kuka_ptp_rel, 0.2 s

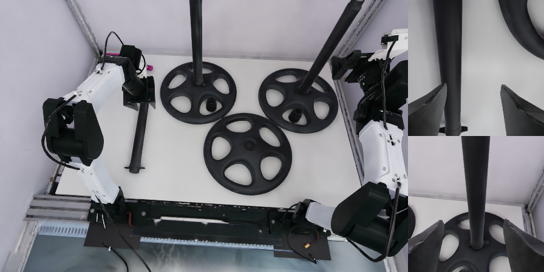R joints -21 74 61 15 -29 1, 423 -383 343, 99 14 2, 14 -99 0, 72. L joints -5 107 86 -53 2 -12, 381 260 104, 29 -7 -96, 11 -99 10, 65. Camera -107 9 825, 46 2 -89, 6 -100 0

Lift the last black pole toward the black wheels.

R: GRIP(72.2)
L: PTP_REL {A1 0.43, A2 0.64, A3 0.38, A4 -0.52, A5 -0.77, A6 1.03}
L: GRIP(64.8)
